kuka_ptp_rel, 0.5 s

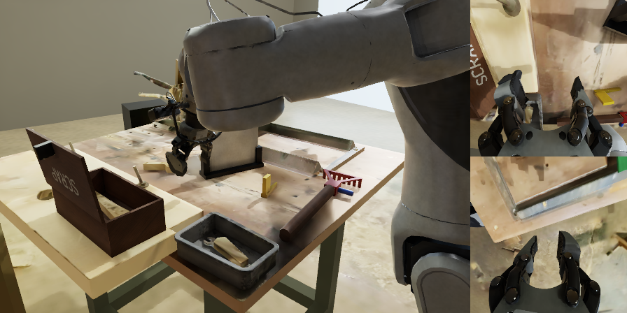R joints -115 62 73 -81 -23 -57 -31, 439 -394 199, 12 40 -91, 96 -28 0, 34. L joints 14 -23 -17 -108 6 40 -70, 436 316 109, 27 1 -96, 1 -100 -1, 76. Camera -155 789 427, 64 -67 -37, -73 -69 0

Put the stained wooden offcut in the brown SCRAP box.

R: GRIP(34.4)
L: PTP_REL {A1 -2.95, A2 -10.92, A3 0.62, A4 13.89, A5 2.48, A6 0.67, A7 -0.78}
L: GRIP(76.5)
